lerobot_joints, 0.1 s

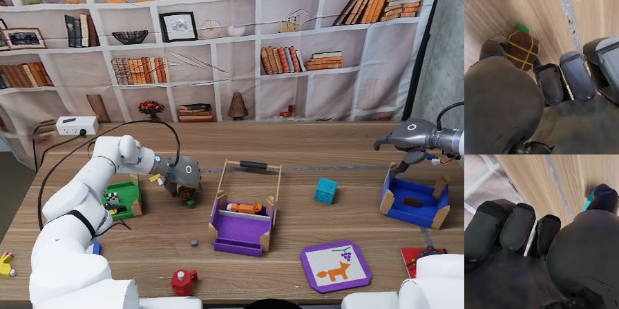R joints -20 -76 -37 -69 -44 52 -3, 594 -417 203, 31 -5 -95, -87 -42 -26, 71, tips -70 -123 233, -69 -209 232, -28 -136 138, -7 -141 132, 7 -152 120. L joints -2 29 59 -42 118 -48 43, 649 179 33, 44 19 -88, 39 -92 -1, 39, tips -67 143 222, -68 195 222, -32 148 126, -15 158 120, 5 162 111. Camera -182 47 963, 73 -2 -68, -4 -100 -1
{"right_j1.pos": -19.7, "right_j2.pos": -75.8, "right_j3.pos": -36.9, "right_j4.pos": -69.1, "right_j5.pos": -43.7, "right_j6.pos": 51.7, "right_j7.pos": -3.4, "right_grip.pos": 75, "right_thumb_x.pos": -70.0, "right_thumb_y.pos": -123.5, "right_thumb_z.pos": 232.6, "right_index_x.pos": -68.9, "right_index_y.pos": -208.9, "right_index_z.pos": 231.7, "right_middle_x.pos": -28.2, "right_middle_y.pos": -136.2, "right_middle_z.pos": 137.7, "right_ring_x.pos": -6.8, "right_ring_y.pos": -140.8, "right_ring_z.pos": 132.4, "right_little_x.pos": 6.8, "right_little_y.pos": -152.2, "right_little_z.pos": 120.4, "left_j1.pos": -2.0, "left_j2.pos": 28.6, "left_j3.pos": 58.8, "left_j4.pos": -42.2, "left_j5.pos": 117.8, "left_j6.pos": -47.8, "left_j7.pos": 43.5, "left_grip.pos": 41, "left_thumb_x.pos": -66.9, "left_thumb_y.pos": 143.1, "left_thumb_z.pos": 221.6, "left_index_x.pos": -68.4, "left_index_y.pos": 195.0, "left_index_z.pos": 221.7, "left_middle_x.pos": -31.6, "left_middle_y.pos": 148.0, "left_middle_z.pos": 125.5, "left_ring_x.pos": -15.5, "left_ring_y.pos": 157.6, "left_ring_z.pos": 120.3, "left_little_x.pos": 4.6, "left_little_y.pos": 161.9, "left_little_z.pos": 111.2}

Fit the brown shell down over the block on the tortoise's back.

{"right_j1.pos": -19.7, "right_j2.pos": -75.8, "right_j3.pos": -36.9, "right_j4.pos": -69.1, "right_j5.pos": -43.7, "right_j6.pos": 51.7, "right_j7.pos": -3.4, "right_grip.pos": 76, "right_thumb_x.pos": -69.8, "right_thumb_y.pos": -123.9, "right_thumb_z.pos": 232.6, "right_index_x.pos": -68.9, "right_index_y.pos": -208.9, "right_index_z.pos": 231.7, "right_middle_x.pos": -28.2, "right_middle_y.pos": -136.2, "right_middle_z.pos": 137.6, "right_ring_x.pos": -6.8, "right_ring_y.pos": -140.8, "right_ring_z.pos": 132.4, "right_little_x.pos": 6.8, "right_little_y.pos": -152.2, "right_little_z.pos": 120.4, "left_j1.pos": -2.1, "left_j2.pos": 27.9, "left_j3.pos": 59.1, "left_j4.pos": -40.9, "left_j5.pos": 118.2, "left_j6.pos": -47.1, "left_j7.pos": 44.1, "left_grip.pos": 17, "left_thumb_x.pos": -66.9, "left_thumb_y.pos": 143.1, "left_thumb_z.pos": 221.6, "left_index_x.pos": -68.1, "left_index_y.pos": 194.3, "left_index_z.pos": 221.6, "left_middle_x.pos": -31.6, "left_middle_y.pos": 148.0, "left_middle_z.pos": 125.5, "left_ring_x.pos": -15.5, "left_ring_y.pos": 157.7, "left_ring_z.pos": 120.2, "left_little_x.pos": 4.6, "left_little_y.pos": 161.9, "left_little_z.pos": 111.2}
